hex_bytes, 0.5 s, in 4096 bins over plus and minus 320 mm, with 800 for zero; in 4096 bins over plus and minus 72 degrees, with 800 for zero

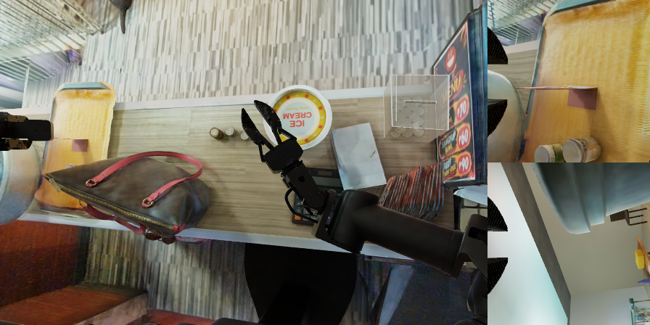R -185 645 212, -53 -8 84, -82 -18 -54, 26. L -841 602 193, -52 83 18, -5 18 -98, 36. Camera 844, -30 95 13, 95 30 0

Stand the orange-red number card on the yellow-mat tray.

done
